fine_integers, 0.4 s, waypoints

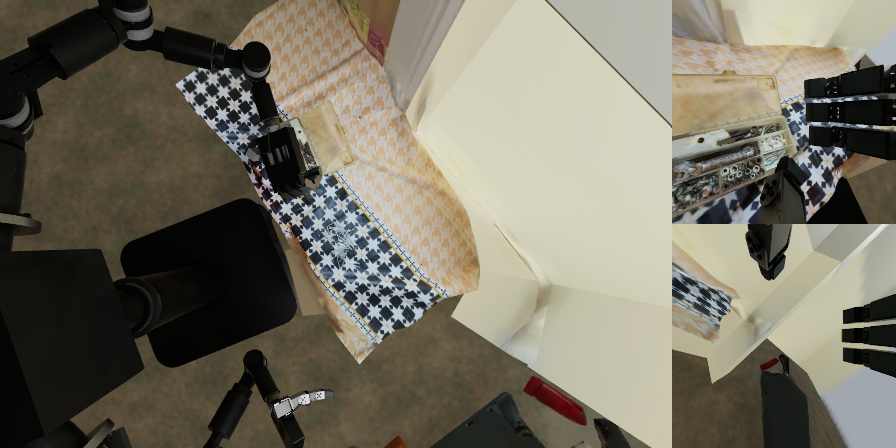R 344 -468 196, 92 0 -39, -1 100 -3, 114, tips -112 -40 144, -161 -174 131, -136 -196 131, -109 -214 123. L 479 196 122, 36 8 -93, 50 -86 12, 30, tips -111 66 131, -103 105 123, -78 121 122, -53 139 120. Camera 519 -35 1200, 2 4 -100, 93 -37 0
34386,-46844,19556,-273,19661,-237,11400,-11174,-4043,14417,-16143,-17350,13056,-13624,-19568,13051,-10917,-21397,12292,47924,19627,12172,29549,8279,5813,3005,-11067,6594,13068,-10334,10505,12308,-7759,12120,12240,-5315,13861,12050

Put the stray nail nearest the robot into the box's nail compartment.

34389,-46839,19563,-283,19666,-255,11400,-11174,-4035,14420,-16070,-17270,13098,-13568,-19503,13086,-10901,-21377,12305,47834,19726,11599,29647,8191,5739,2945,-11097,6592,13066,-10349,10522,12307,-7773,12131,12205,-5317,13864,12052
